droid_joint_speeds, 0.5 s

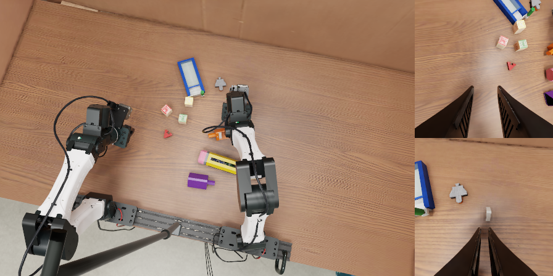R joints 19 116 67 -6 7 10, 470 -114 49, 62 8 -78, 12 -99 0, 13. L joints 3 67 44 -41 10 8, 276 234 132, 45 -15 -88, -16 -98 8, 37. Camera 55 -100 1172, 23 5 -97, 21 -98 0

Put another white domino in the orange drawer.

[0.00, 0.00, 0.00, -0.01, 0.00, 0.00, 0.86, 0.00, 0.00, 0.00, 0.00, 0.00, 0.00, 0.61]
